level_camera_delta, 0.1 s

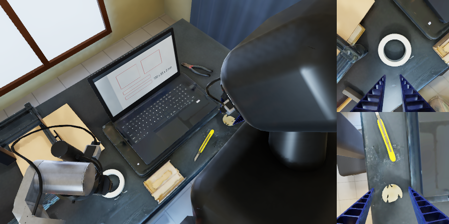R 240 774 421, -27 94 -21, -63 -1 78, 69. L -222 732 140, 1 99 17, 100 0 -7, 29. Camera 845, 0 87 50, 100 0 0

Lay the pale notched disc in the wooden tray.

R538501532502501497513 L500500500500500500501
